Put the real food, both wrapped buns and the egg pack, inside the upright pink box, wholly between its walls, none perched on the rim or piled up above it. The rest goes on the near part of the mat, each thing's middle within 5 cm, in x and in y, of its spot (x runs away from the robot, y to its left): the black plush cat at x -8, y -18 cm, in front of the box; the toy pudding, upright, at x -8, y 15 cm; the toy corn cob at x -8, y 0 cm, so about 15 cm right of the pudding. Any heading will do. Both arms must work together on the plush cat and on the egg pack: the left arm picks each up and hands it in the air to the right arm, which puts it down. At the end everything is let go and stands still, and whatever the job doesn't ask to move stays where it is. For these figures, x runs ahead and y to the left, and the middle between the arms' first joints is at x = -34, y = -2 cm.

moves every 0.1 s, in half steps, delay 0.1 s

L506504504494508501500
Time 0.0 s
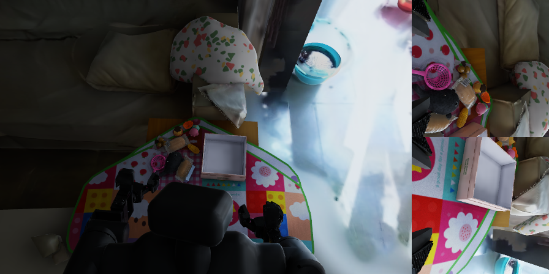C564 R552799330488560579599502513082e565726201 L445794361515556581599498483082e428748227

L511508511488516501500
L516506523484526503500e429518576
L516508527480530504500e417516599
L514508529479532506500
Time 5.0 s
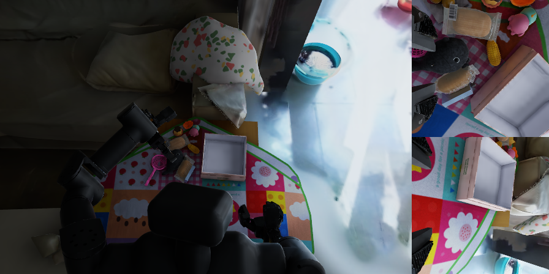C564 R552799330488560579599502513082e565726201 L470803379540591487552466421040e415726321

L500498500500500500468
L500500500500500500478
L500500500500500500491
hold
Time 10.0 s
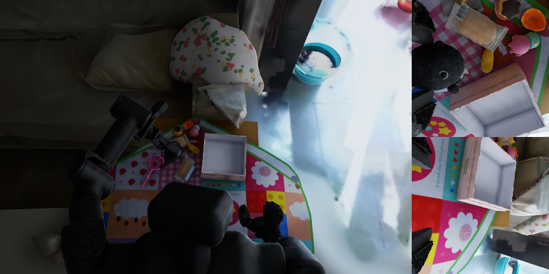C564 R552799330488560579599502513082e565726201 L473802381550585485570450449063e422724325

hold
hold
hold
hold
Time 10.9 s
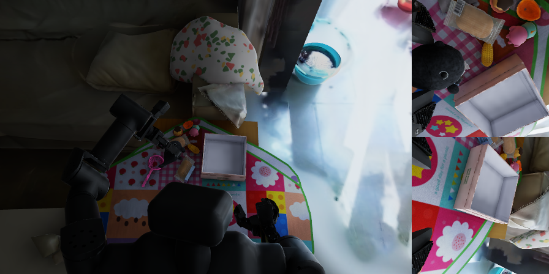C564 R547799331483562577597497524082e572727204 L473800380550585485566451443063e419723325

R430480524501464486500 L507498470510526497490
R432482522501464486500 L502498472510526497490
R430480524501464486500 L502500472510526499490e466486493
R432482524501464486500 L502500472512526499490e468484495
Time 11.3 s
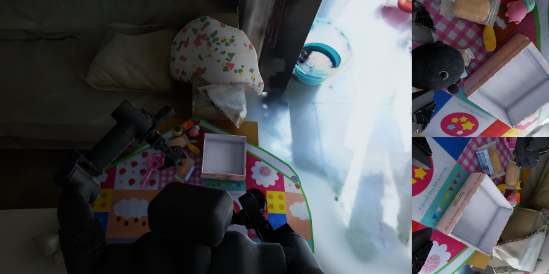C564 R534796335471565570587487548082e585733216 L475799375549585482553455428063e413724322

R430480524501464486500 L502496474512526499490
R432482524501464486500 L502498474510526499490
R432480524501462486500 L504498474510528497490
R434482525503462484500 L502498474512528497490
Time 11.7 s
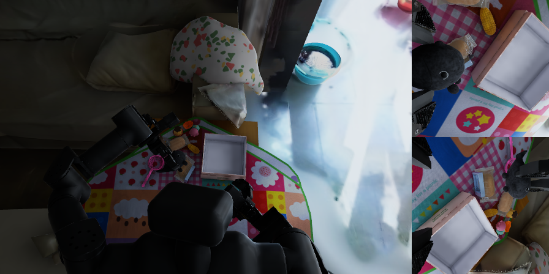C564 R519793340460569560567478571082e593742238 L476799369546586479535461415063e406721320

R434482525503464484500 L502498474512526499490
R432484520501464484500 L504496474510526499490
R436484523501464484500 L504496474510526499490
R438484525501464484500 L502496474512526497490
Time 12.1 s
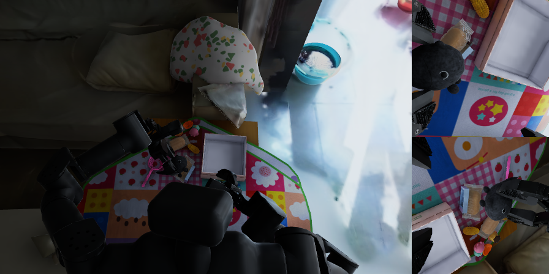C564 R508791343454573550548472584082e595746260 L477799364544587478520467408063e402720319

R438486525501464484500 L504496474510526497490
R436484525501464484500 L502498474510526499490
R438486525501464484500 L504498474512526499490
R443502527503472486500 L504496474510526497490
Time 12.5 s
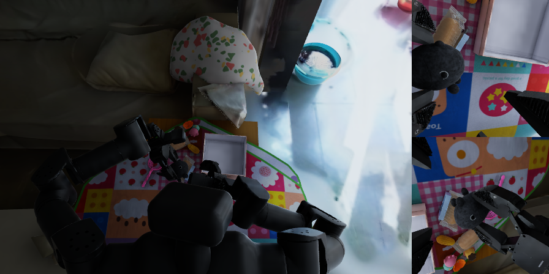C564 R493788348451579536518469593082e591743288 L478798358541588477500475403063e399718317

R454516526503480490500 L504496476508524497490
R471518514501490494500 L501498486506514499490
R483520513 L501500490504510500490
R483526509 L499500494504508500490
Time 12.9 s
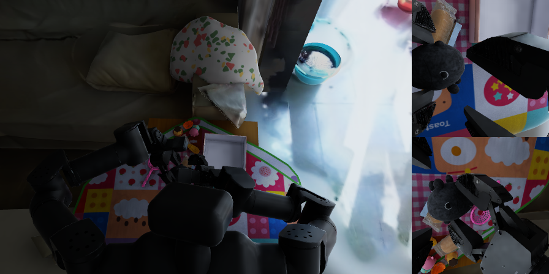C564 R485790352451581531505467594082e586740300 L479797354539589476486480403063e396717316

R487526509 L501498494504508500490
R490520505 L501498494504506500490
R492516503
R492514503e491510491
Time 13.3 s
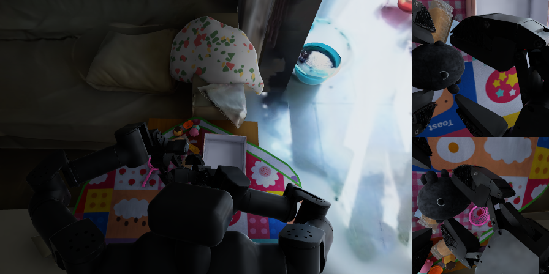C564 R483794354451582531505467594082e583741300 L479797353538589476482482403063e396716316

R492514503e491510491
R490516501
R494514505
R496510506
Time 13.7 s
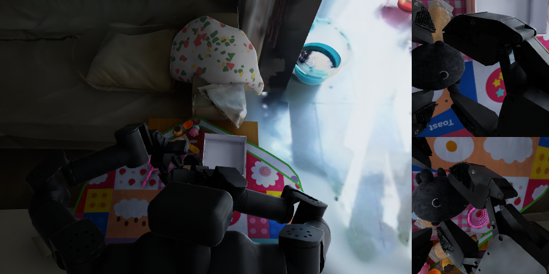C564 R481796354451582531505467594082e581743299 L479797353538589477481483403063e396716316

R498506502500500500460
R498502500500500500460
R498500500500500500460
R498500500500500500460
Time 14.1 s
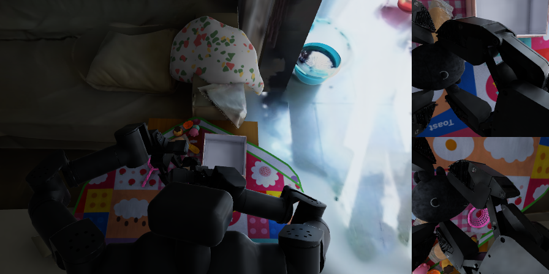C564 R481797355451582531505467594069e581743299 L479797353538589477481483403063e396716316

R498500500500500500460
R498500500500500500460
R500500498500500500460
R500500498
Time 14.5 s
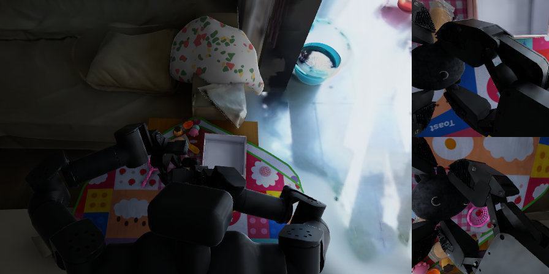C564 R481797355451582531505467594062e581743299 L479797353538590477482483403063e396716315

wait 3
L500500500498500498520
L500500500500500498520
L500500500500500500518
L496502502500498502510
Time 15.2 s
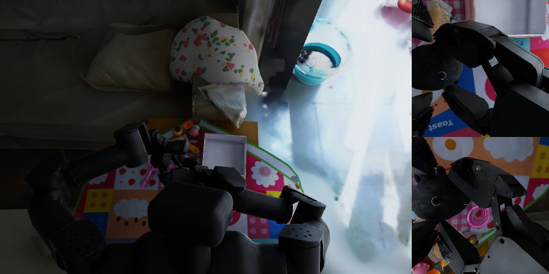C564 R481797355451582531505467594062e581743299 L479797353539589476481483403076e396716315

L494504501
hold
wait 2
R517506493496498504490 L487474509
R535510487494498505490 L477448516
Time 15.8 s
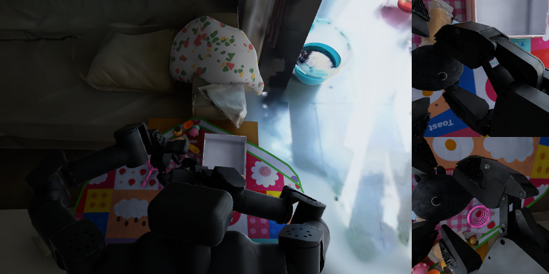C564 R481797354451582531505467594062e582743299 L479796353538589476482482403083e395716315

R531508493 L483458517
R533508485496500506490 L488480521496490500500
R548512476491498509490 L486494523490482499500
R556516481491502507490 L486494527492482499500
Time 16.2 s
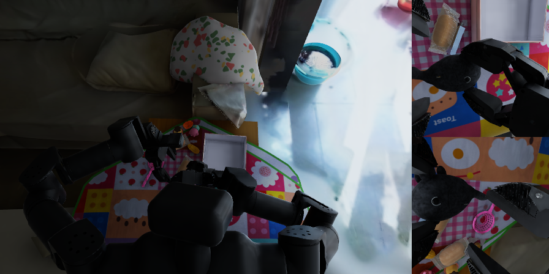C564 R486799352448581527505471595062e588742294 L475791356539589476484481403083e393713316

R552512482493502507490 L494504520490480501493
R556514475491500509490 L499512516486476501493
R556516481491500507490 L501514512488478499494
R554514482491500507490 L501514512488476499493
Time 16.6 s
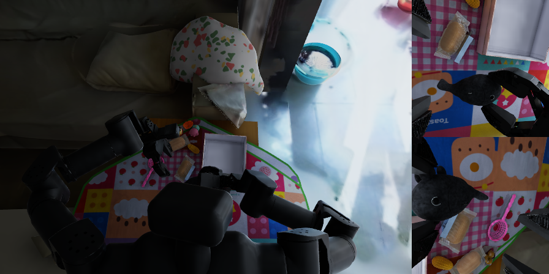C564 R498803346443579522506478597062e599739285 L473791361542587476499474404079e395714317

R560516477491500509490 L501516514486474501495
R558518483494500505490 L501514512488478501500
R558518481492500505490 L501514514488478499495
R558516477489500509490 L501516514486474499500
